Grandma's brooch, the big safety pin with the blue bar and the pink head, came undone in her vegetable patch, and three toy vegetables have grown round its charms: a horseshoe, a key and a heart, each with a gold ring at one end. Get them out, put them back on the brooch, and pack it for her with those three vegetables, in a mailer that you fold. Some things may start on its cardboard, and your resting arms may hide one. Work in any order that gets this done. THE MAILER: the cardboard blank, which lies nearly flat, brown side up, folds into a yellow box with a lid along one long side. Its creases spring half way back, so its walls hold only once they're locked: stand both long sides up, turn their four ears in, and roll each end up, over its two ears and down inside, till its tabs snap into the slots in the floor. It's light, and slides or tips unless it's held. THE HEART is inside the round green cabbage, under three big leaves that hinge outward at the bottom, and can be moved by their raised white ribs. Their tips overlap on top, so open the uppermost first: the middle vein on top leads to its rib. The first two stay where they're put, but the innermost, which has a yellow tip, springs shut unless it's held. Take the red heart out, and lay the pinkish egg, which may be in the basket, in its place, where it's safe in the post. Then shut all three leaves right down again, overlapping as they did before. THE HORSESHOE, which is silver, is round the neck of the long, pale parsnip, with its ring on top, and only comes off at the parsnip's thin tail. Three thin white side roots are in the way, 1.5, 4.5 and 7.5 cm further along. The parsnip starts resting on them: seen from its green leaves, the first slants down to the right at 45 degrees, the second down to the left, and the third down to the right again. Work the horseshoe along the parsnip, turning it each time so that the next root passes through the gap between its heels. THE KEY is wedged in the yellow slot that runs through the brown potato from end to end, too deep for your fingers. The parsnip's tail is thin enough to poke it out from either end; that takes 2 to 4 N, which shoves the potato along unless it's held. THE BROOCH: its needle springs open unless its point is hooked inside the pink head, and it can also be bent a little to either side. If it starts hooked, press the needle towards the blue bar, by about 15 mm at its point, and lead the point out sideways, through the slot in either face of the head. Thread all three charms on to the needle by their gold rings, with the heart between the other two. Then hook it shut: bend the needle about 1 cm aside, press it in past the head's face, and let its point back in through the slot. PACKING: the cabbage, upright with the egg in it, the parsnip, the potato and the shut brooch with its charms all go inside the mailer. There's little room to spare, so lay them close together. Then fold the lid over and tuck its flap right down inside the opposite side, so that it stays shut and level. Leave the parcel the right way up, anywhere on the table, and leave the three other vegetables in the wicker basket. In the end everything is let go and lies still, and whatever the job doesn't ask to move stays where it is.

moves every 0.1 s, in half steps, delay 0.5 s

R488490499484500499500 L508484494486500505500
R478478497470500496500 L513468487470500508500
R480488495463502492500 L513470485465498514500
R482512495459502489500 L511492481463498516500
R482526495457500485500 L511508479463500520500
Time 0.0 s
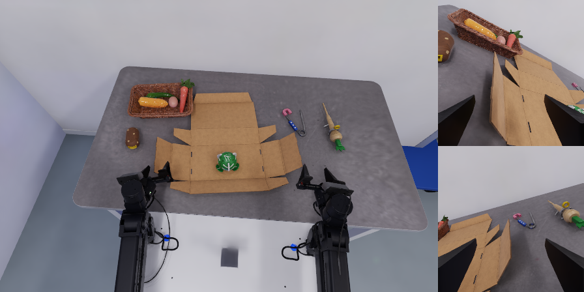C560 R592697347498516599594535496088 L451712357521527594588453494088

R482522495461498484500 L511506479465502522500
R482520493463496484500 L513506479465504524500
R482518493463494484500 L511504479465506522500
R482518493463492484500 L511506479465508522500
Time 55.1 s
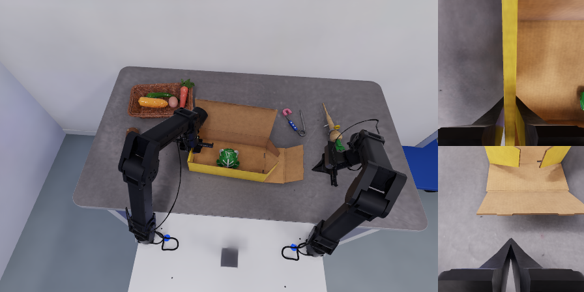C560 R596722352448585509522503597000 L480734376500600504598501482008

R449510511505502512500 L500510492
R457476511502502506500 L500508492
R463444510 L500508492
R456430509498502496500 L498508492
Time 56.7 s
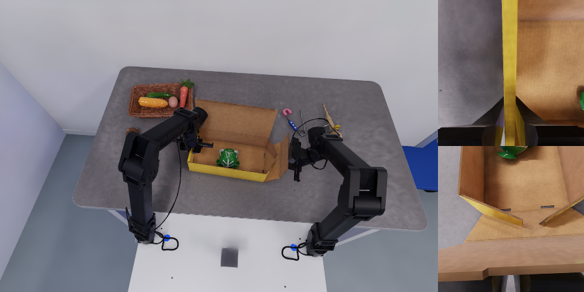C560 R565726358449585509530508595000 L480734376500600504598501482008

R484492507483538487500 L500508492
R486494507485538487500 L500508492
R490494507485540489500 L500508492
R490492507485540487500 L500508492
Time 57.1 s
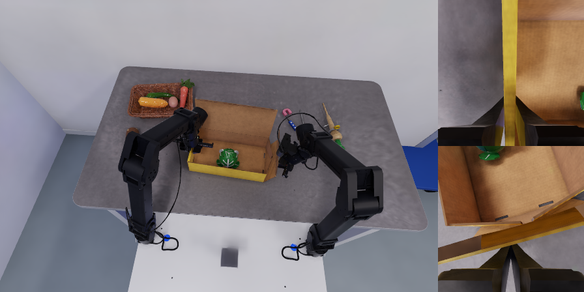C560 R561726359459591506550517585000 L480734376500600504598501482008

R490492507487538487500 L500508492
R490492507487538487500 L500508492
R490492507487538487500 L500508492
R492494506487540487500 L500508492
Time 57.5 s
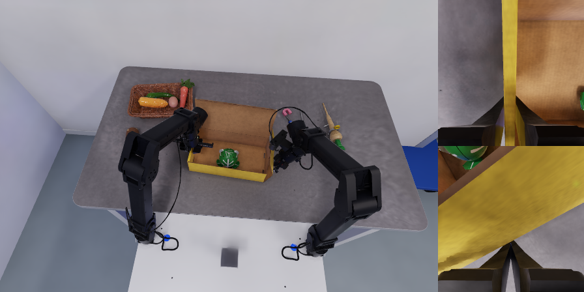C560 R559724360469595505570519569000 L480734376500600504598501482008

R492494506487540487500 L500508492
R492494504489540487500 L500508492
R494496504493540488500 L500508492
R496496504495542488500 L500508492
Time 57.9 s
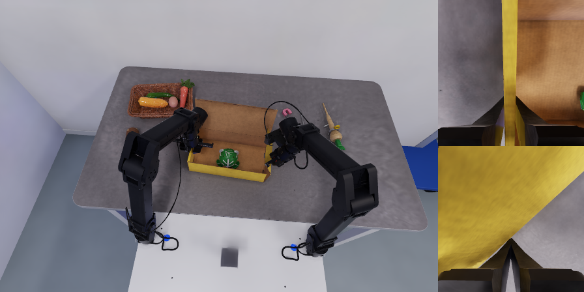C560 R558723361479598502585517549000 L480734376500600504598501482008

R496498506495542488500 L500508492
R496498506495542488500 L500508492
R496498506497542488500 L500508492
R498496506497542486500 L500508492
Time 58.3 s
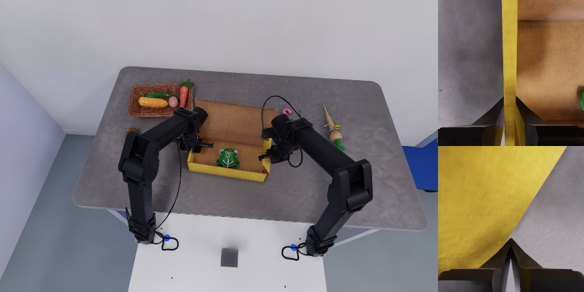C560 R557722362489599498596511526000 L480734376500600504598501482008

R498496506495542486500 L500508492
R496480506498528492515 L500508492
R496462506500512496515 L500508492
R490474507502504498540 L500508492
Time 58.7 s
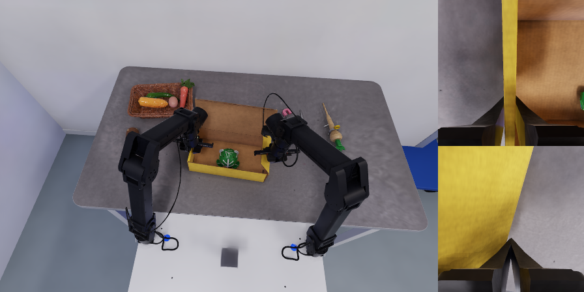C560 R557721362496600497600504500000 L480734376500600504598501482008

R486498503500500500540 L500508492
R486528503500500500540 L500508492
R480546505500500502533 L500508492
R473554510500500502494 L500508492
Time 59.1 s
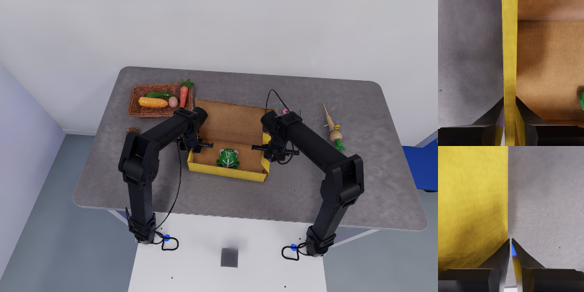C560 R557718363502600494598497480008 L480734376500600504598501482008

R471550512502500502481 L500508492
R483532509502500500486 L500508492
R494528506502502498487 L500508492
R500530506502502498488 L500508492
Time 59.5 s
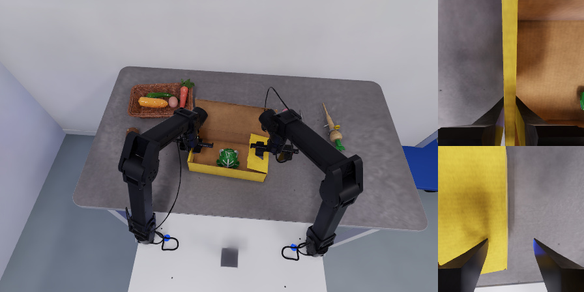C560 R556718363503600495598496479064 L480734376500600504598501482008

R502524506500500498493 L500508492
R508522503500500498490 L500508492
R510524503502500498491 L500508492
R510524503502500498495 L500508492
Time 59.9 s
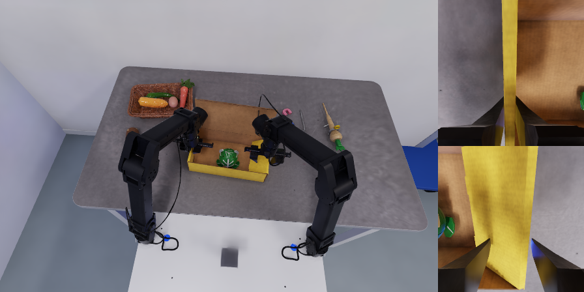C560 R551725363501600494598498479050 L480734376500600504598501482008

R508516505 L500508492
R512512505502500498486 L500508492
R516516503502500496486 L500508492
R514516505502500498492 L500508492
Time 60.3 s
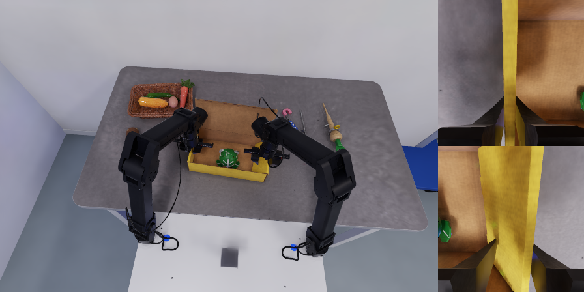C560 R551728363501600494598498479035 L480734376500600504598501482008

R510514505 L500508492
R510510505502500498481 L500508492
R510506505502500496481 L500508492
R504506506502500498489 L500508492
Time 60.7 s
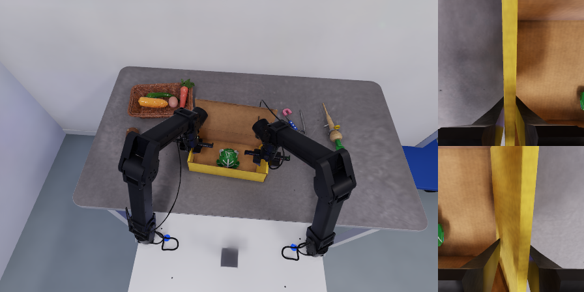C560 R552731363501600494598498478024 L480734376500600504598501482008

R500506506502500500493 L500508492
R500506506502500500493 L500508492
R500506506502500500493 L500508492
R500506506 L500508492
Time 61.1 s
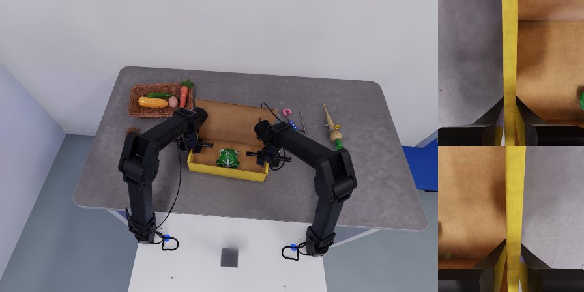C560 R554732363501600494598497479010 L480734376500600504598501482008

R502506506 L500508492
R500504506 L500508492
R500504506 L500508492
R500504506 L500508492
R500504506 L500508492
R500504506 L500508492
R500504506 L500508492
R500504506 L500508492
R500504506 L500508492
R500504506 L500508492
R500504506 L500508492
R500504506 L500508492
R504500528502496500493 L501504514496492500492
R507498550502492500493 L502500536496484500492
R508498564502490500493 L505506550498478500492
R508496562502488498493 L507512556500476500492
R504496536502492498493 L504510540502480500492
R504498530500492500493 L503510524504486500492
